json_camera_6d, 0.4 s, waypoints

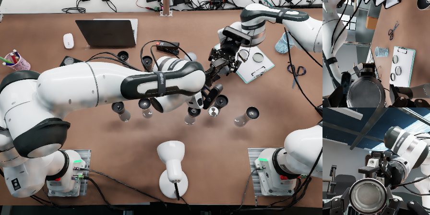R 244 -154 791, -42 71 -57, -89 -45 9, 64. L 255 -158 795, 78 -43 46, -18 55 82, 81. Camera 1044, -2 -32 -95
{"right": {"position": [0.244, -0.154, 0.791], "rotation": [0.192, -0.545, -0.816, -0.888, -0.450, 0.091], "gripper": 0.064}, "left": {"position": [0.255, -0.158, 0.795], "rotation": [0.598, 0.720, -0.352, -0.179, 0.548, 0.817], "gripper": 0.081}}

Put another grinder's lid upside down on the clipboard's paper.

{"right": {"position": [0.244, -0.156, 0.792], "rotation": [0.186, -0.547, -0.816, -0.890, -0.445, 0.096], "gripper": 0.023}, "left": {"position": [0.254, -0.158, 0.796], "rotation": [0.593, 0.725, -0.350, -0.187, 0.547, 0.816], "gripper": 0.089}}
